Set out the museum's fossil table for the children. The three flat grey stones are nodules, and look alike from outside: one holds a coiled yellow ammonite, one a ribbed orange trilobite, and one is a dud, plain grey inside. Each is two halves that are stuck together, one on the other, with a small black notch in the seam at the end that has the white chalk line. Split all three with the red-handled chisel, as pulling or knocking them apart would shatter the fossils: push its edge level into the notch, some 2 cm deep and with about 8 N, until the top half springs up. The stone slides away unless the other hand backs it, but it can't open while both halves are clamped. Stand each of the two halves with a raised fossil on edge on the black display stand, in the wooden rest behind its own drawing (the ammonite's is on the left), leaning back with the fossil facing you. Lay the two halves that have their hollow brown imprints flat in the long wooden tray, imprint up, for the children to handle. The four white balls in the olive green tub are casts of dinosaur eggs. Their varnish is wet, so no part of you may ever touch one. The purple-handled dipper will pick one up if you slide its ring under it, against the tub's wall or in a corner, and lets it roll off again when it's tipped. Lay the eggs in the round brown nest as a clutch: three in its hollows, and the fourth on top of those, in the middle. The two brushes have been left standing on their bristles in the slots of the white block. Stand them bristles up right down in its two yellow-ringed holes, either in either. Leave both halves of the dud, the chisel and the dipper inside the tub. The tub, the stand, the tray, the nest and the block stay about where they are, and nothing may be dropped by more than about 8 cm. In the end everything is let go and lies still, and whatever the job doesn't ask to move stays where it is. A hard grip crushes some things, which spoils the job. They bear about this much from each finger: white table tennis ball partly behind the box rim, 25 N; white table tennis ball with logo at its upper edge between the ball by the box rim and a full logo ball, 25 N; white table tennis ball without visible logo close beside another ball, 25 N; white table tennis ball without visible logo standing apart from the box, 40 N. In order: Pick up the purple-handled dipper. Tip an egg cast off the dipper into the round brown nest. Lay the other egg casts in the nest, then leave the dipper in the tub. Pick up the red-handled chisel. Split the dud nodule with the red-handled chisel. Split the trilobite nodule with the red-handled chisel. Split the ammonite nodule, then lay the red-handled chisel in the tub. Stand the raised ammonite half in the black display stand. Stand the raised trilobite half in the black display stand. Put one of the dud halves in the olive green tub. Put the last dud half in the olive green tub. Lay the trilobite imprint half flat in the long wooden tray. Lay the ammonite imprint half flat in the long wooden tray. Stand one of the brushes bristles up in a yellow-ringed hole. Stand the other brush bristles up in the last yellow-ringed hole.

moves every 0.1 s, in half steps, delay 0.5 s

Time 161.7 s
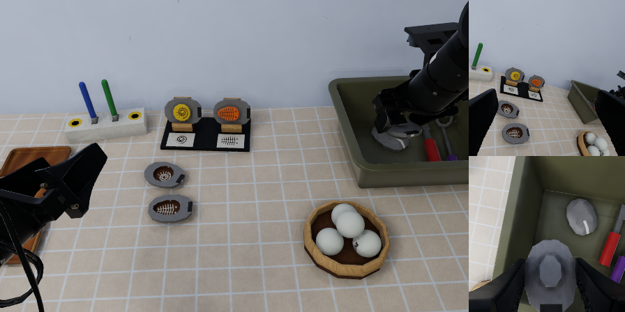C546 R563608368492594535599503515053 L452577325539507592581450470096

R508524512
R505506509
R505496509
R505496506
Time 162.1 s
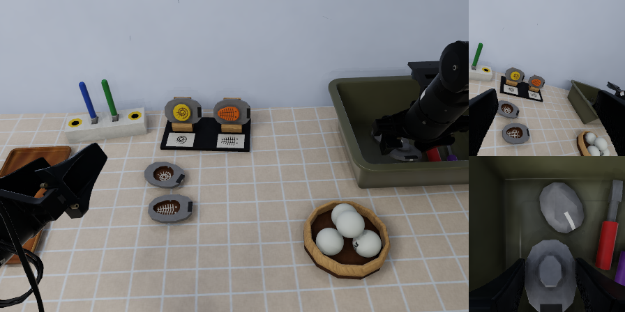C546 R567623370498594534600501505053 L452577325539507592581450470096

R506496503
R506496503
R506496503
R506498503
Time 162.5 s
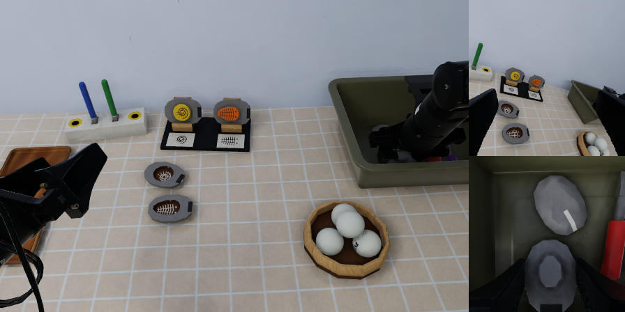C546 R567627371498594535600500504053 L452577325539507592581450470096

R504496502
R503496500
hold
hold
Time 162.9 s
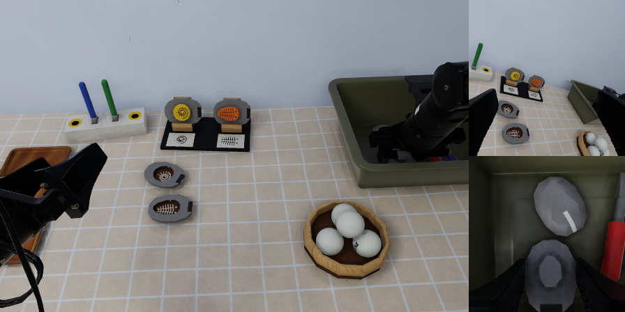C546 R567627371499593535600500504053 L452577325539507592581450470096

R503498500500500500514 L511520512487498512500
R501498501500500500513 L522540523475498526500
R501454499500500500509 L526556534463498537500
R501410499 L525560536457496539500
